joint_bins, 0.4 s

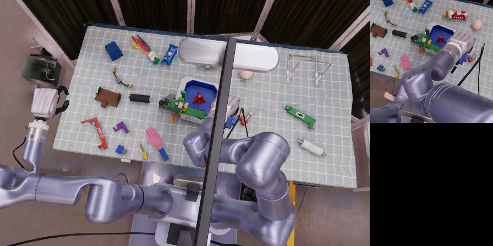R joints 148 -58 -2 -109 -82 -68 -240, 328 -67 289, -7 28 -96, 97 -20 -13, 65, tips -34 84 126, -48 136 140, -41 79 80, -55 82 68, -71 77 58. L joints 0 -47 -5 -88 88 86 -14, 320 500 281, 50 -42 -76, 85 6 52, 20, tips 8 102 117, 30 115 147, 33 77 94, 46 80 80, 63 78 73. Camera 20 15 1177, 28 4 -96, 14 -99 0

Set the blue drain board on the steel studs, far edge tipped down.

134 98 135 148 134 128 136 111 128 128 128 128 128 128 128 128 128 128 128 128 128 128 128 128 128 128 128 128 128 128 61 128 128 128 128 128 128 128 128 128 128 128 128 128 128 128
